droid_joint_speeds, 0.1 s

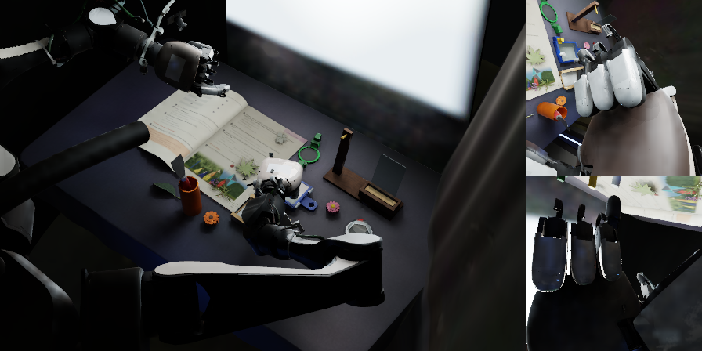R joints -42 -79 54 57 57 -116, 421 -31 63, 3 56 -83, -97 -20 -17, 83, tips 18 123 76, 20 14 85, 9 71 10, 26 66 -2, 39 65 -17. L joints 6 -43 74 102 -60 34, 496 187 263, 34 -11 -94, 0 -99 12, 88, tips 34 -121 79, 29 -6 84, 25 -66 19, 40 -65 2, 52 -63 -12. Camera -208 -462 1119, 51 36 -79, 58 -82 0

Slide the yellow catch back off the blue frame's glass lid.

[0.01, 0.08, 0.43, -1.01, -0.70, 0.79, 0.20, 0.000, 0.000, 0.000, 0.000, 0.000, 0.000, 0.000, 0.000, 0.000, 0.000, 0.000, 0.000, 0.000, 0.000, 0.000, 0.00, 0.00, 0.00, 0.00, 0.00, 0.00, 0.01, 0.000, 0.000, 0.000, 0.000, 0.000, 0.000, 0.000, 0.000, 0.000, 0.000, 0.000, 0.000, 0.000, 0.000, 0.000]
